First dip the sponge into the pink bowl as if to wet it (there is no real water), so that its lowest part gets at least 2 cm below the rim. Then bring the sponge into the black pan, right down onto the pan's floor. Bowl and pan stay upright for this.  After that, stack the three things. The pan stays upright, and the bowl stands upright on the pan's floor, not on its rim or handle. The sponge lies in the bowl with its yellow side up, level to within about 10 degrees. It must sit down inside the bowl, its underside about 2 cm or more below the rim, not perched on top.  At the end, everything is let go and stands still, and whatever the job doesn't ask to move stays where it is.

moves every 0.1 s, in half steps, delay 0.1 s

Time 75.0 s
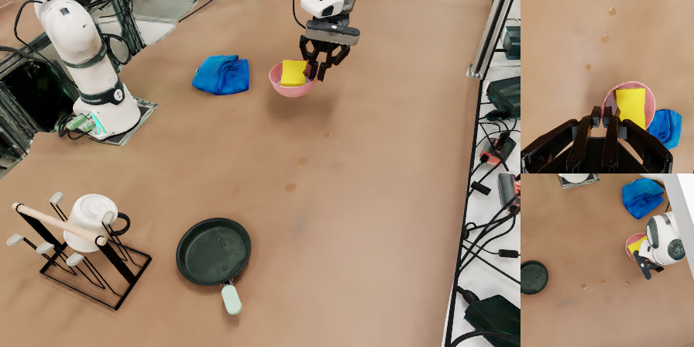C548 R520658472477597503403477511004e427550503

R462472415
R469472430
R470470427
R469470423
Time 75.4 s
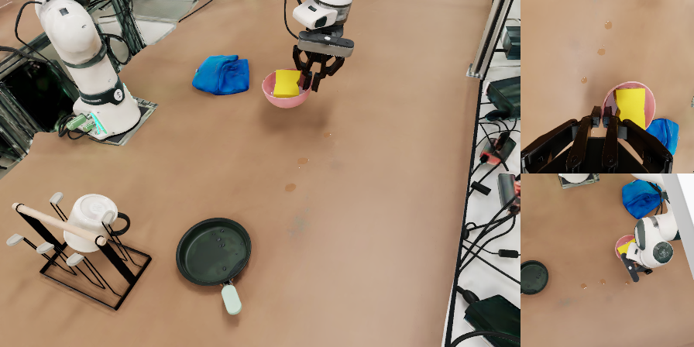C548 R515658462477597503403477511004e425548500

R464470414
R472470430
R470470427
R470470424
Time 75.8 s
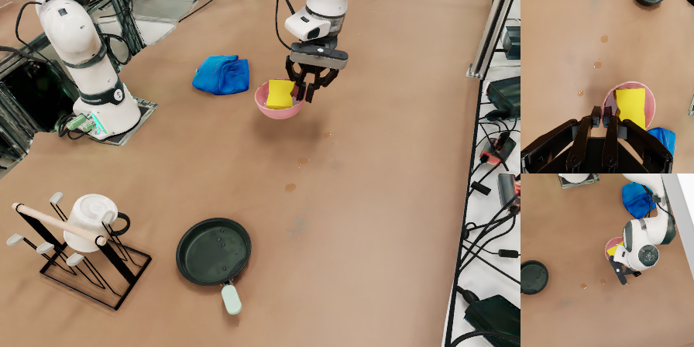C548 R510658451477597503403476511004e424546497

R467470414
R474470429
R473470424e487478459
R472470420e487478459
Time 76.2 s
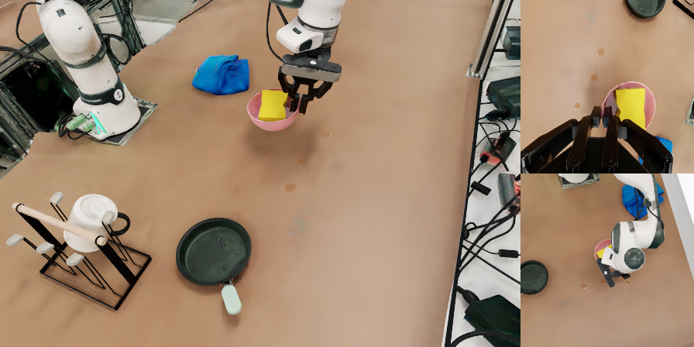C548 R504658439477597503404476511004e424544493

R468470413
R478470431
R476470429
R475470425
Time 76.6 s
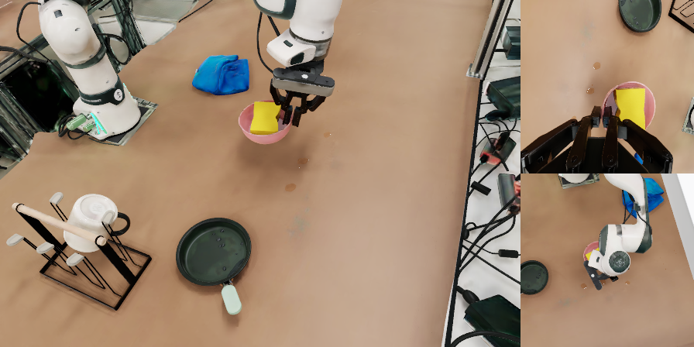C548 R499658427477597503404476512004e424543489

R471472416
R476472429
R474470423
R472470417
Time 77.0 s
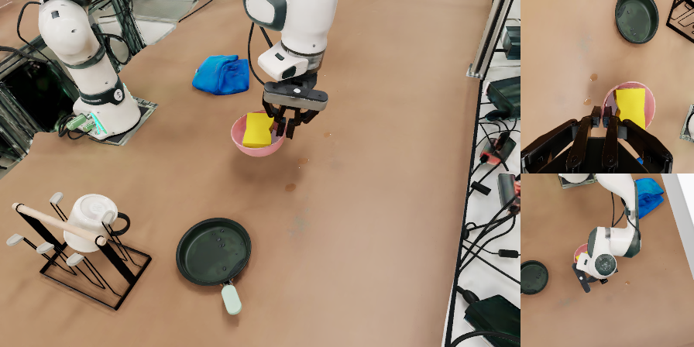C548 R495658417477597504403477511004e424543485

R469470407
R476470422
R475472418
R475472415
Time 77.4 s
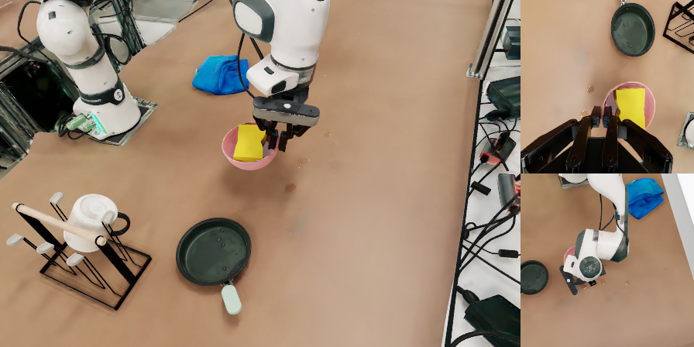C548 R490658408478597504403477511004e424543481

R472472404
R478472418495498504496
R478474412495498504496
R480474405495496504496
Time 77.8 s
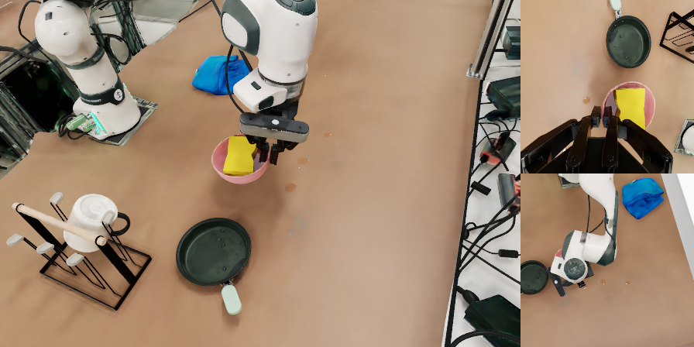C548 R485658398478597505403478511004e424543476

R479474394494496505496e508516450
R486476409494498505496e509516457
R485476407494498505496
R485478404494498505496
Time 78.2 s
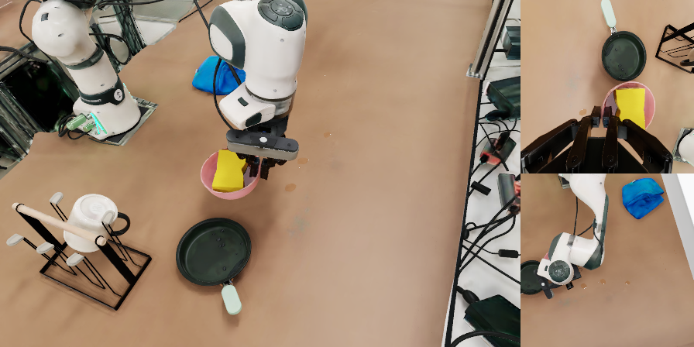C548 R480657387479598505403478511004e424544471

R480478395494498505496
R487478410494498505496
R485480407497498505496
R483480406497498505496
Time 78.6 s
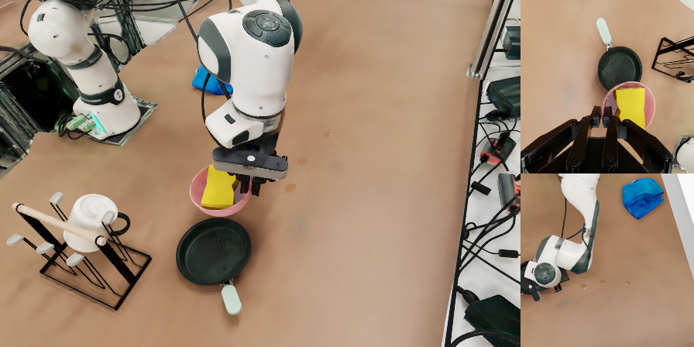C548 R475657376479598504403479511004e425546466

R480480398497498505496
R486482416497498505496
R490494423
R496504434501500504496
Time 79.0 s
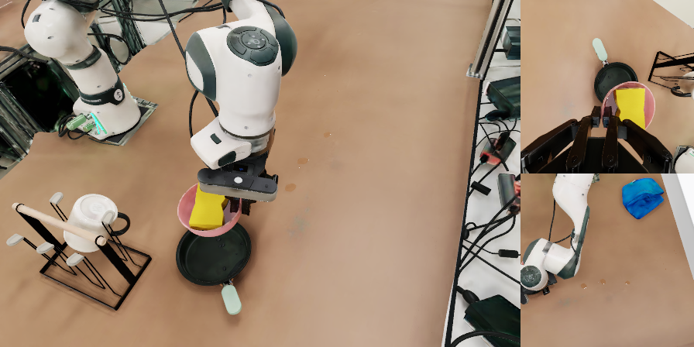C548 R470657364479598502403479511004e426549460

R498510440
R501510443
R505500455
R509502467500502503496
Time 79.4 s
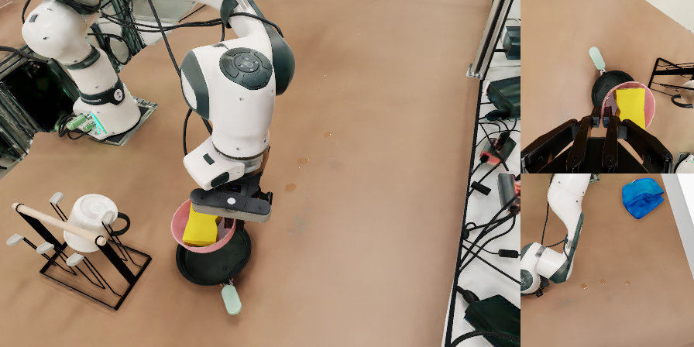C548 R467661357478597503403478512004e427552456

R515502477
R516504482500504503496
R517504479
R515500477
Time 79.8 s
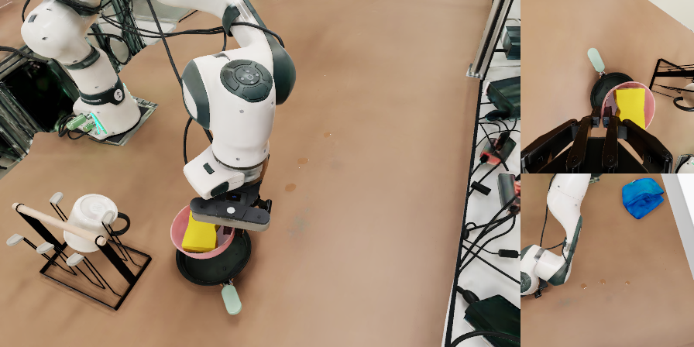C548 R467664356477597503403477512004e428554454

R517500476
R517500476498506501496
R517502476
R517496476
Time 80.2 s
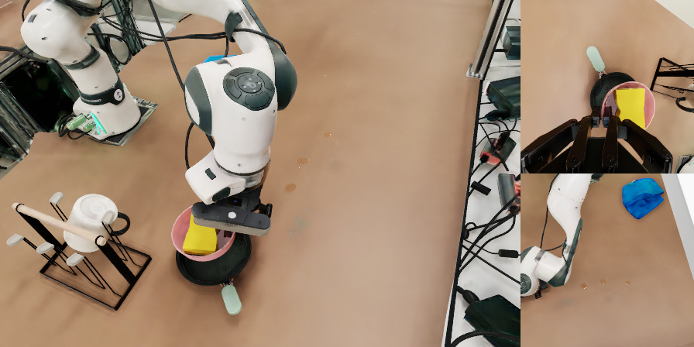C548 R466666356477597504404476513004e429556454

R517492476
R518488478
R519486479
R519486479
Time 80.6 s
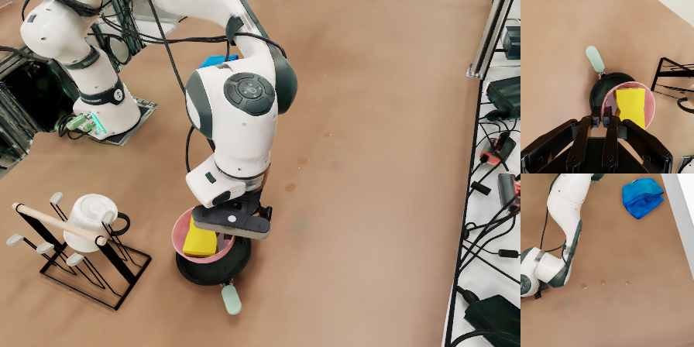C548 R466667356476597504404476513004e429557453

R519486479
R517486479
R517486479
R517486479
R518486481
R518486481
R516486482
R516486485
R516486487
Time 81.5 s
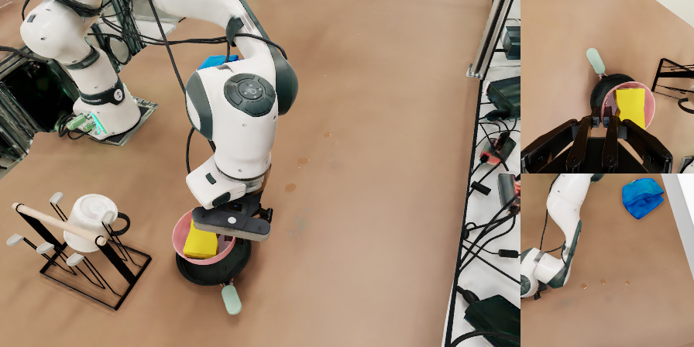C548 R467667355477597503404476514004e429557453

R517486489
R517486489
R515484490
R514484489
R514484489
R514484489
R514484489
R514486489
R512488493
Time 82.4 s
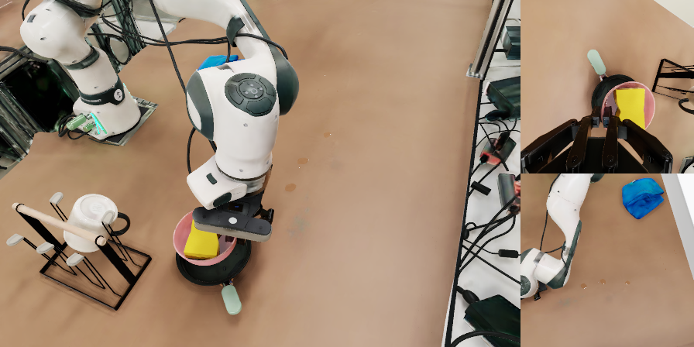C548 R468667354477597503404477514004e429557452

R506490498
R503494500
R501494502
R500494503
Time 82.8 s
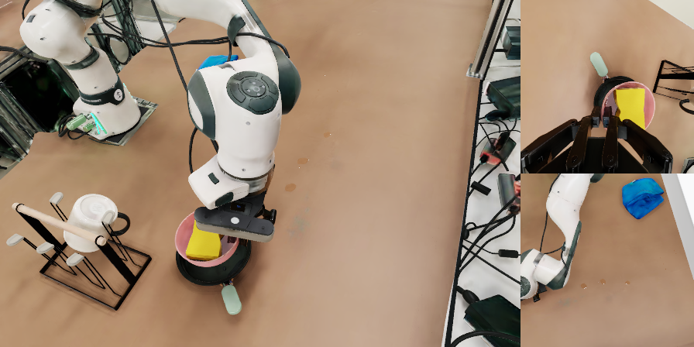C548 R469666353477597502404477515004e429558452

R500494503
R500494503
R500494503
R500494503
R501494502
R501496502
hold
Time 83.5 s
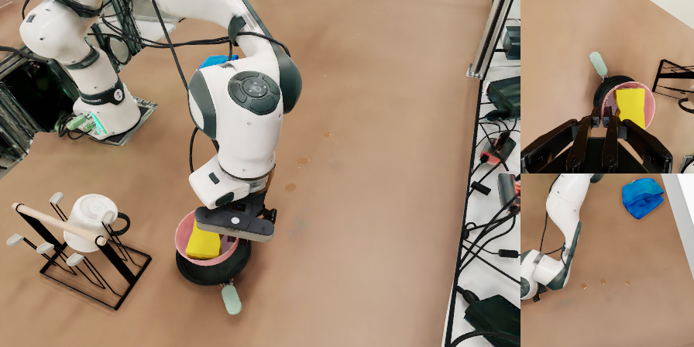C548 R469666353477597503404477515004e429558451

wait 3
R496510498
R493524498
R495534497
R496538495
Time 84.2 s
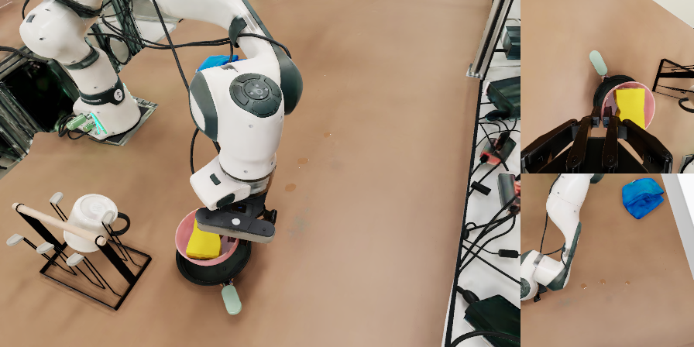C548 R468668354476597504404476515004e430559451

R499534493
R505528491
R508524491496500495496
R510522490496500495496
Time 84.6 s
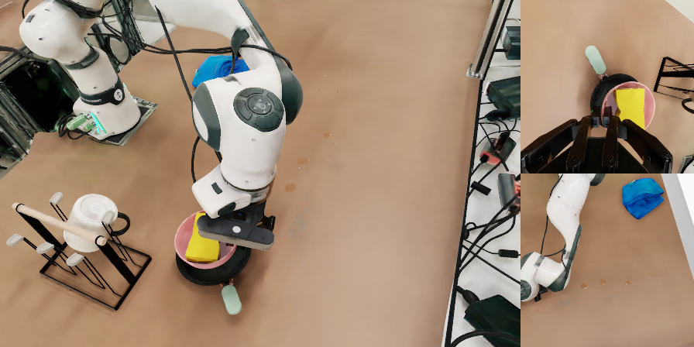C548 R467672354474596505405474515004e430561450

R510518490496500495496
R510518490495500494496
R511518488495500494496
R510514490495500494496
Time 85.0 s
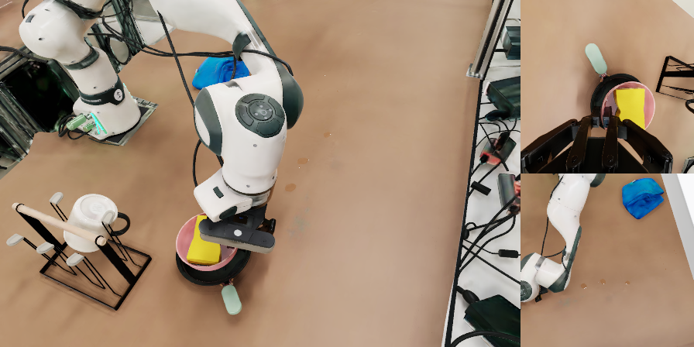C548 R467674354474597505405474515004e431562450

R508512491496500495496
R508510491496500495516
R508508491496500495516
R508506491496500495515
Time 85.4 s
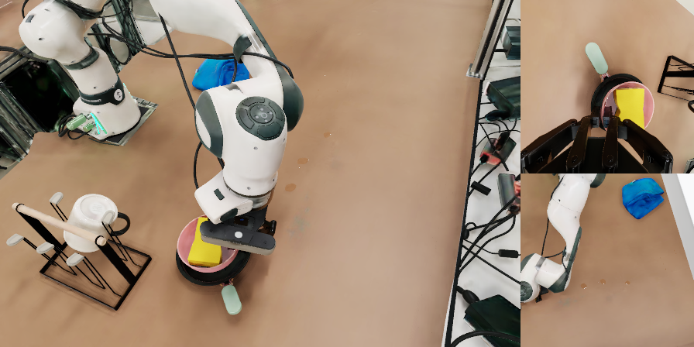C548 R467675354474597505405474515012e431563450

R508506491496500495508
R508506491496500495500
R507508492496500495500
R507508492496500495500
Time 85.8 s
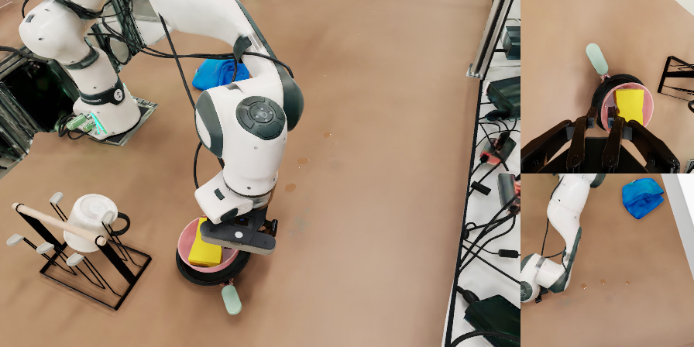C548 R467675354475597505405474515020e431563450

R506508495
R505508496
R505508496
R503506497
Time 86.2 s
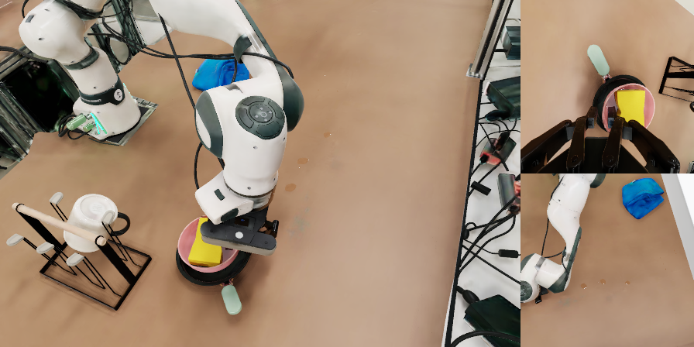C548 R468675353475597504404475515020e431563450

R502506499
R502504499
R502504499
R502504499
R502504499
R500504500
R498504501
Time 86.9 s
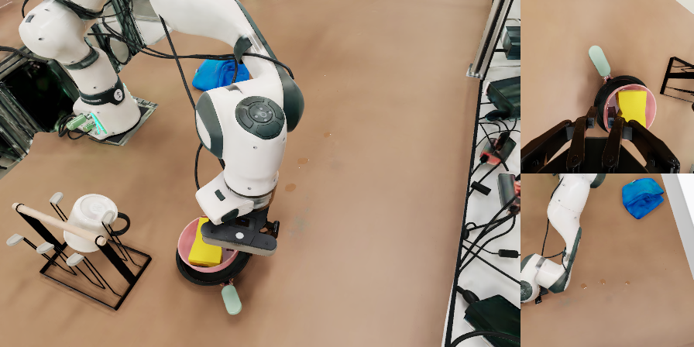C548 R468675353476597503404476515020e431563450

R497504503
R497502503
R497500503
hold
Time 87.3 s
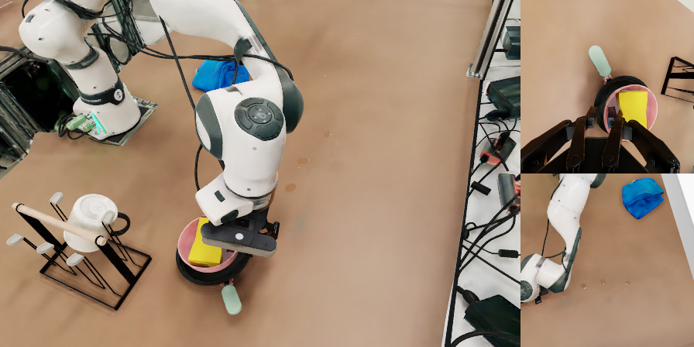C548 R468676353476597503404476515020e431563450

R503482503
R505464503
R508446504
R509428505
R505404506501498502523
R499386508503498503523
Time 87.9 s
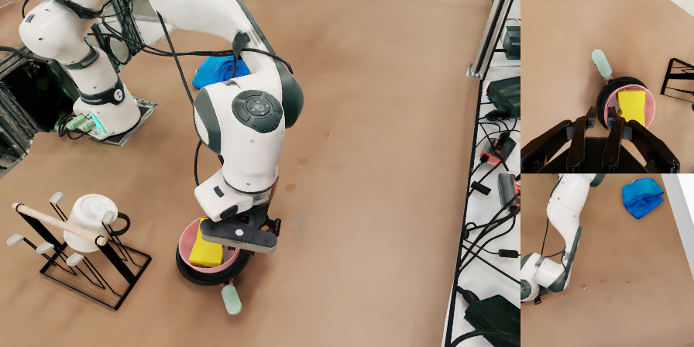C548 R470671352479598502404479516022e430560450

R493374511504498505540
R489368512502498506534
R486402511503498507526
R484436513503500507519
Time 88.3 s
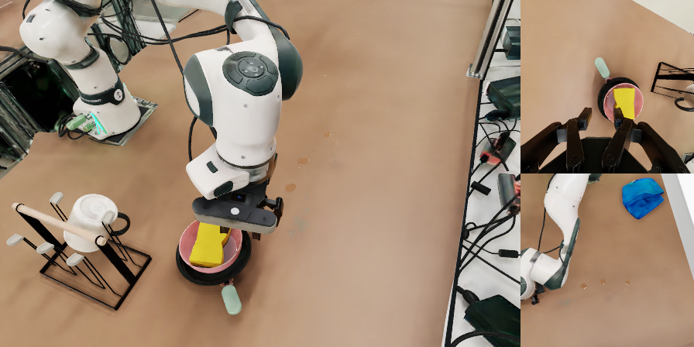C548 R471655352480598502403480515050e427555452

R483466511502500509512
R482482509500500510506
R483486508502500512500
R483486508500500510500
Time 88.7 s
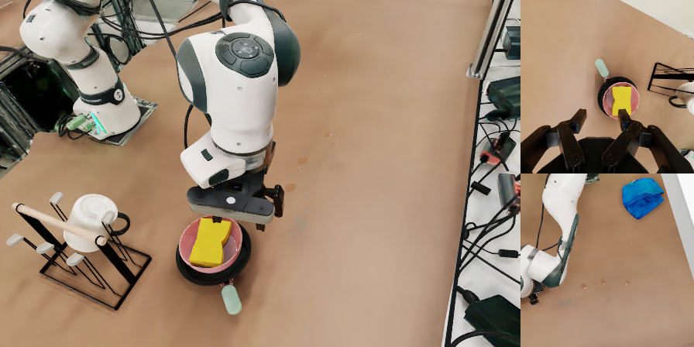C548 R472652352481598503403481515063e426553452

R483486508500500510500
R483486508500500510500
R483486508500500510500
R483486508500500510500
R483486508500500510500
R482486507500500510500
R487486506501500507500
R493488503
R496488501
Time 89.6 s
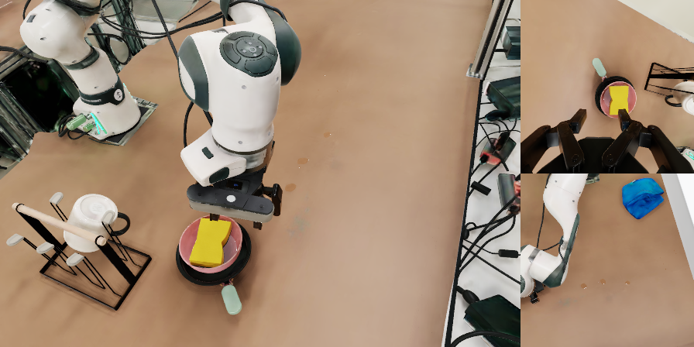C548 R470652353478598503404478515063e426553452

R496490501
R496490501
R496490501
R496490501
R496490501
R497490500
R500492500
R500494500
